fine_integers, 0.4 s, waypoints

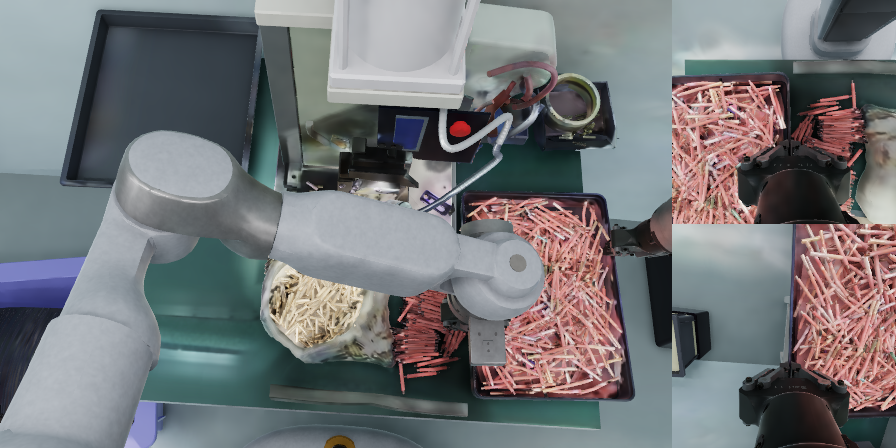R 433 -393 24, 12 11 -99, -5 99 10, 4. L 301 -179 21, 0 -12 -99, -4 99 -12, 4. Camera 95 9 1009, 34 2 -94, 6 -100 0
43273,-39256,2361,-636,30096,1603,364,30123,-17903,2138,626,-31294,1815,374

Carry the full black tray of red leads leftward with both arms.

39817,-39196,13245,-699,30077,1614,0,26859,-17804,13065,629,-31265,1800,0
